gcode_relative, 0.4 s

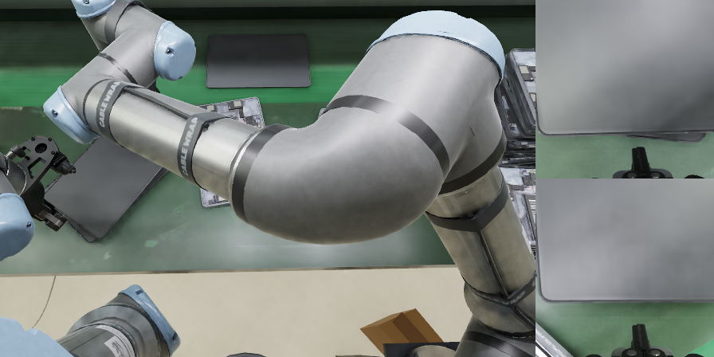R 555 231 52, 0 -1 -100, 56 83 -1, 0. L 314 394 52, 0 0 -100, -57 -82 0, 0. Camera 80 -4 747, 41 -2 -91, -2 -100 1

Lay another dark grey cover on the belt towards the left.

T1 G91 G1 X-1.9 Y0.9 Z-1.7
T2 G91 G1 X-1.0 Y1.2 Z-1.2 A0.0 B0.0 C0.5 S0.2
